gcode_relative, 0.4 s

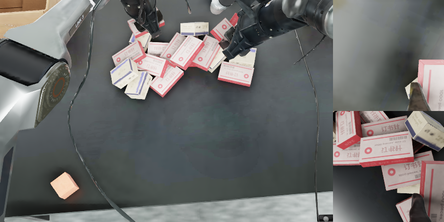R 380 -111 106, 22 39 -89, 72 -69 -12, 38. L 454 53 59, 9 -14 -99, -90 -43 -2, 38. Camera -3 -1 853, 31 3 -95, -3 -100 -4

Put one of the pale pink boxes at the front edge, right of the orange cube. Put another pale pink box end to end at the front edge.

T1 G91 G1 X-0.4 Y0.6 Z-1.0 A0.0 B0.0 C0.0 S31.3
T2 G91 G1 X0.4 Y-2.3 Z25.3 A-2.7 B-3.7 C0.2 S30.4
